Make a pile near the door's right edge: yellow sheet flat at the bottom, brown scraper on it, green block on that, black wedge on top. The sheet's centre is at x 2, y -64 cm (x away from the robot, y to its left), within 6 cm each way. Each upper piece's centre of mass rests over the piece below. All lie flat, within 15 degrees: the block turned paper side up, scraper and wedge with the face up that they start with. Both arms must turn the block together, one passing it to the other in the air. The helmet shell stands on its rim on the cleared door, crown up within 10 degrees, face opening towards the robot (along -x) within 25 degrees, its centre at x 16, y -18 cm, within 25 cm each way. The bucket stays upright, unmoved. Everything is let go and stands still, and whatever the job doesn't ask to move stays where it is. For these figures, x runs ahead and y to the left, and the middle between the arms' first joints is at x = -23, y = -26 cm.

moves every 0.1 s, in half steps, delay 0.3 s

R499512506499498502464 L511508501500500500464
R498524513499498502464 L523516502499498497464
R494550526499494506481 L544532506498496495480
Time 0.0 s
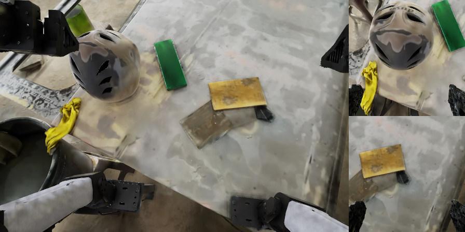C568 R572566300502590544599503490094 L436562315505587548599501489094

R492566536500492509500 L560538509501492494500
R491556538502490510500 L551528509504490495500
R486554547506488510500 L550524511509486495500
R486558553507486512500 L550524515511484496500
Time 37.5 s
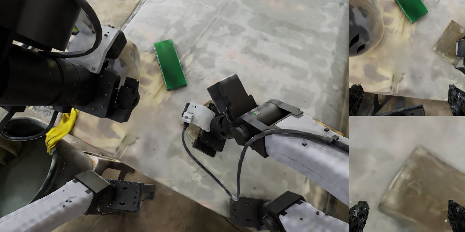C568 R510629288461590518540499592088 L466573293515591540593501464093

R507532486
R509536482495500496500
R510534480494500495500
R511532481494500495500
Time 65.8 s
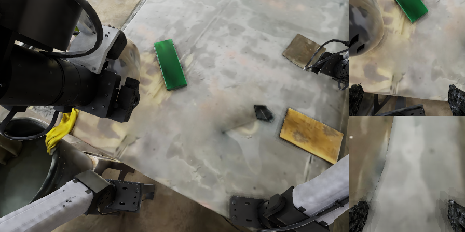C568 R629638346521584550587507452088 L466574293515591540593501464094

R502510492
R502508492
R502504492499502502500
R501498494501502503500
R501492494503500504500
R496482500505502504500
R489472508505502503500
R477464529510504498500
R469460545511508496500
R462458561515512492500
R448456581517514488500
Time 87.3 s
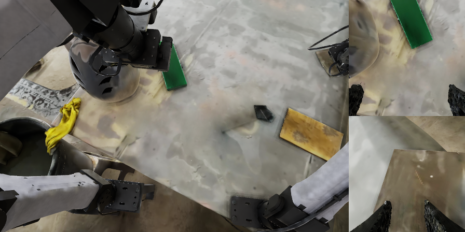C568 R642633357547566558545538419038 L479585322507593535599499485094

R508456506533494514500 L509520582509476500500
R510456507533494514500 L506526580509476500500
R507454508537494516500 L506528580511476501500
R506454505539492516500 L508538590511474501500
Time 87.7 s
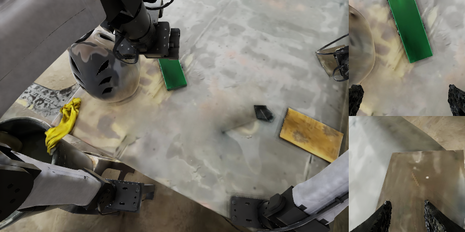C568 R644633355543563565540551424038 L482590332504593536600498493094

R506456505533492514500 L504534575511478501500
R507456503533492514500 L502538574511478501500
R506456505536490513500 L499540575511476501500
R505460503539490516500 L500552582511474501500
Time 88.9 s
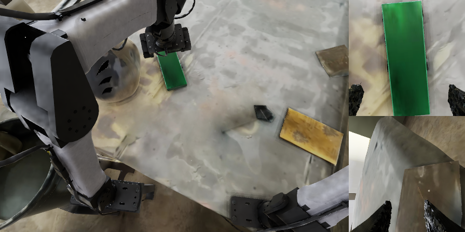C568 R652626351532540585522585452038 L487616355495593536598498517094

R507550477541468540500 L490502535511488501500
R507538481543464536500 L488498530510490503500
R503514495536468522500 L488500525507492503500
R498508495530470517500 L487502523506492505500
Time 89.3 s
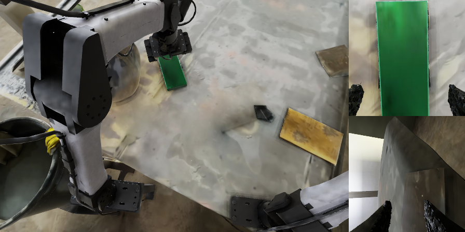C568 R657633345522529593506595469038 L487622359494593537598497522094

R495508497525470512500 L486502520506492505500
R498514495522472510500 L486502520506492505500
R497528488516474512500 L488504516505494504500
R493528488510478511500 L492504512
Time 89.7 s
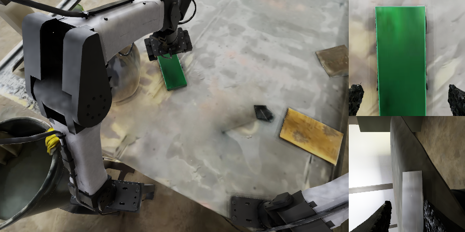C568 R660635343512517598497599484038 L487621360494592539597496523094

R492526489509480509500 L495502506
R492522494508482506500
R493526492509482504500
R494532488508482506500
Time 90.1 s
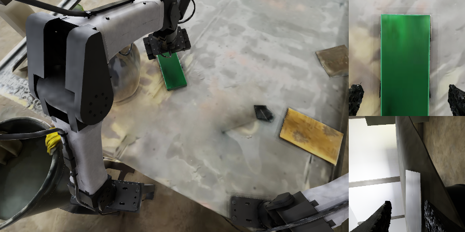C568 R661637341505511599492599489038 L486622362491591540597498526094

R495534487505484507500
R494530488504484506500
R491526491503486504500
R490522493502488501500
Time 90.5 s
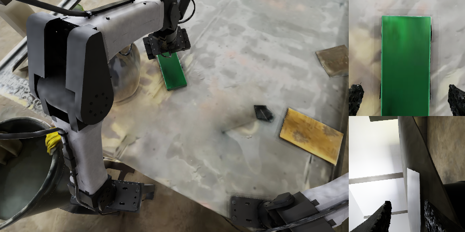C568 R662639341501507600490599493038 L486622362491591540597498526094

R489524495502488501500
R490526493502490501500
R492526494500490500500
R492528494500490500500
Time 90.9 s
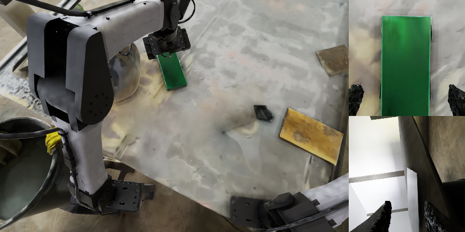C568 R662639341500506600488599494038 L486622362491591540597498526094

R492524494499492502500
R494516495
R496504498
hold
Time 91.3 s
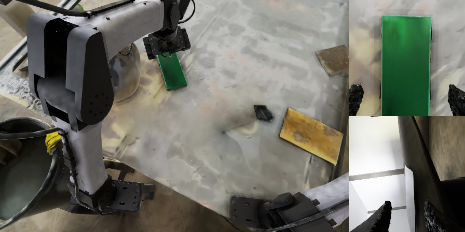C568 R662641340497506600488599494038 L486622362491591540597498526094

hold
hold
hold
hold
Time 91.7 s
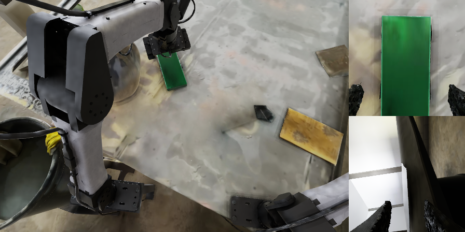C568 R661642340495506600488599494038 L486622362491591540597498526094

R501502503 L502506501
R502504505 L501512503
R501506512 L498526508
R503510517 L497542512
R500514529 L495562515
R501516536500502504500 L493578514
R497512547499502506500 L494578513495502502500
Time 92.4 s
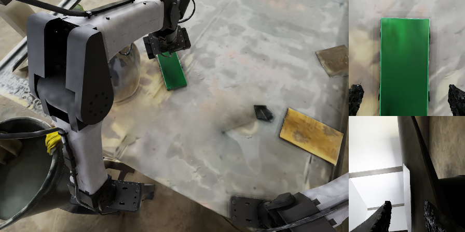C568 R662641340495505600490599495038 L486622364492590542596497526094

R494510555497504510500 L496570509495504502500
R495506557495504511500 L497552505495504502500
R498506555494506513500 L500540500495506502500
R497512547494506513500 L500530496495506502500
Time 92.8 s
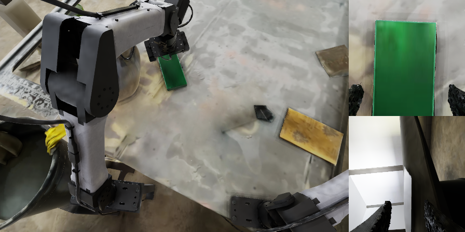C568 R662641345494503600493600496038 L485631368491590542596497528094

R495520538493506514500 L501524494496504500500
R500524522493506514500 L501522494496504500460
R500526513493506514500 L500522491496504500460
R499528511493506514462 L501522489495504502460
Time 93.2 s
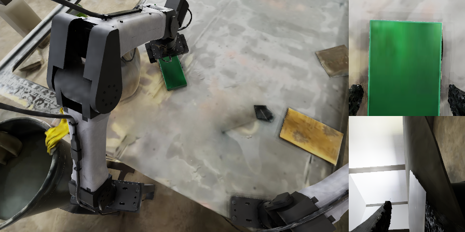C568 R662638352493503600494600497038 L485633369491590542596497527094

R497528510494506513462 L501518489495504502460
R497528510494506513485 L501504489496504500460
R495524511495504511500 L501490489496504500460
R495520511496504509500 L508470488498502495490
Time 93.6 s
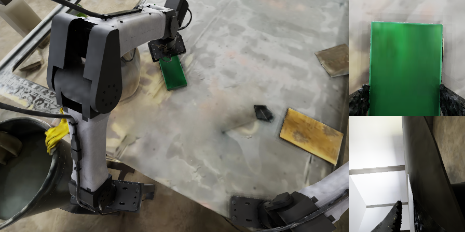C568 R662639352494503600492600496001 L485633369491590542596497527074

R495518511496504509500 L515448487500502487490
R495508511496504509500 L529434485505500476490
R494496508496504509500 L542418482509498462490
R492474494490504506500 L556406480515496450490
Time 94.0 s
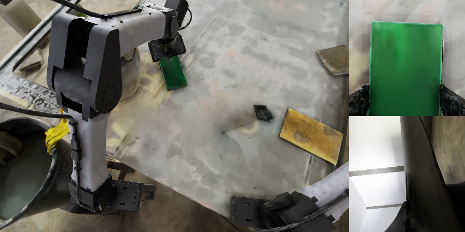C568 R662640352494504600492600496001 L485633369491590542596497527074

R489452481484506506500 L569398486521496442490
R483436461479506503500 L572398497525496439490
R480422448473504500500 L574400502527496440490
R486418451478502494500 L566406505524498445490
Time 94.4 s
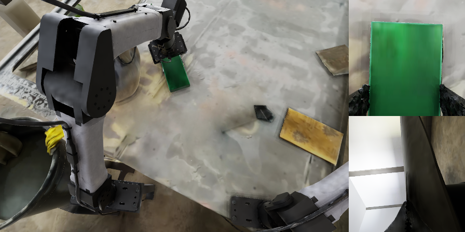C568 R662639351496506600492599494001 L488630365504591542594483528074

R488418437478502490500 L565406503523498447490
R485428426477500489500 L565404503523500447490
R473442423475498492500 L566402501525502448490
R462452422477494493500 L566398501525504448490
